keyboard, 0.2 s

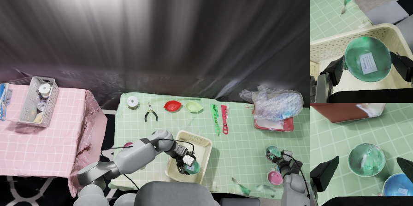R 680 1411 254, 18 78 59, 96 1 -29, 100. L 198 1368 167, 53 79 -32, -52 0 -86, 76. Camera 1485, 0 93 37, 100 0 0

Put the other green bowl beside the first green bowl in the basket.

R> f22 w6 q3 L> d7 f24 s5 x16
